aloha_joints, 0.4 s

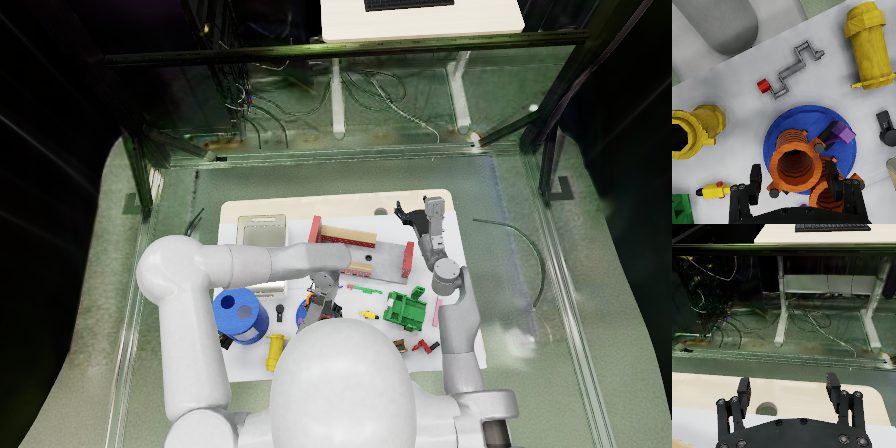R joints -1 10 0 -103 9 27 6, 565 -222 224, 95 13 -27, 14 -99 1, 70. L joints -95 11 125 -92 3 -38 -57, 287 46 116, -24 10 -97, 39 92 0, 61. Camera 30 4 1229, 43 -1 -90, -6 -100 -2
[-1.653, 0.185, 2.179, -1.600, 0.061, -0.664, -1.001, 0.87, -0.020, 0.166, 0.008, -1.799, 0.152, 0.474, 0.110, 1.00]

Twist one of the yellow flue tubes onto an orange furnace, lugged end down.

[-1.777, 0.406, 2.210, -2.083, 0.129, -0.294, -1.007, 0.86, -0.020, 0.166, 0.008, -1.799, 0.152, 0.474, 0.110, 1.00]
